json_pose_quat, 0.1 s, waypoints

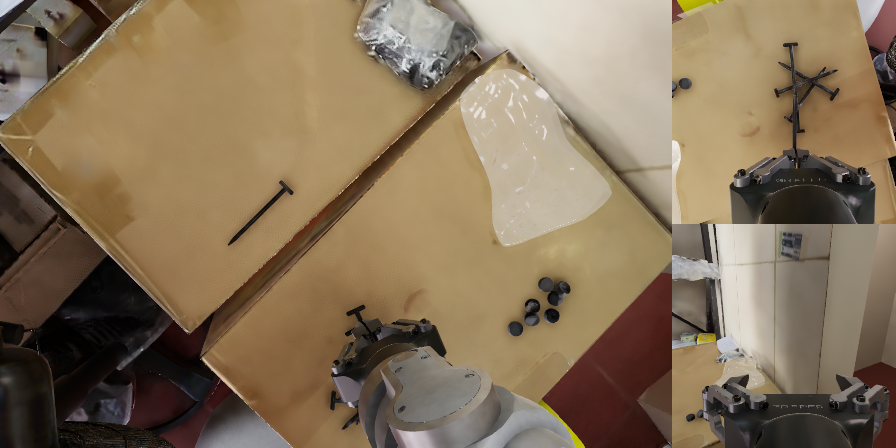R 420 -334 205, 93 27 -25, 27 -96 0, 102. L 464 42 97, 7 3 -100, -42 91 0, 3. Camera 596 150 729, -5 -12 -99, 1 -99 12
{"right": {"position": [0.420, -0.334, 0.205], "rotation": [0.086, -0.784, -0.108, -0.605], "gripper": 0.102}, "left": {"position": [0.464, 0.042, 0.097], "rotation": [0.040, -0.216, 0.976, 0.009], "gripper": 0.003}}

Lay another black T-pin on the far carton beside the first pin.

{"left": {"position": [0.492, 0.064, 0.097], "rotation": [0.058, -0.138, 0.989, 0.009], "gripper": 0.000}}
